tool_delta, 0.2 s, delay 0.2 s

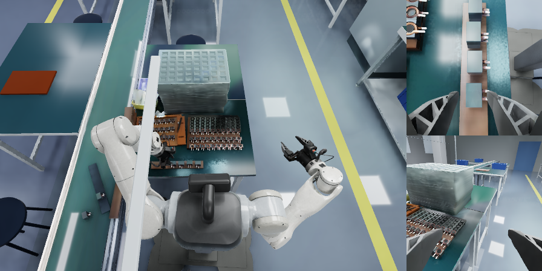R 431 920 505, -37 27 89, 92 -3 39, 82. L -161 1137 497, 35 94 1, 2 0 -100, 36. Camera 1204, 1 86 50, 100 -2 0

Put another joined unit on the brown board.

L507500481500500499501
